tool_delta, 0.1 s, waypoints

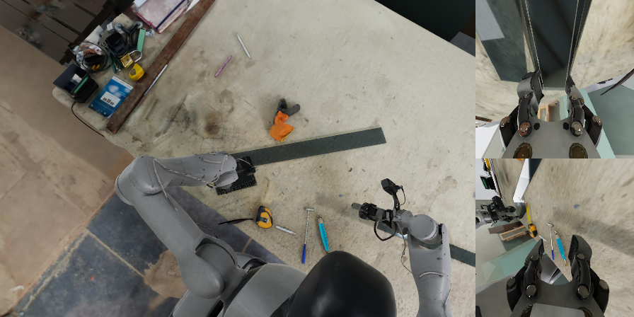R 434 1294 173, -61 70 38, 70 70 -16, 50. L -50 1377 276, 0 100 0, 37 0 -93, 43. Camera 1413, 0 96 27, 100 0 0

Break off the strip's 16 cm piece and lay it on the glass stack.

R501499500500500500500 L500500501499500500521
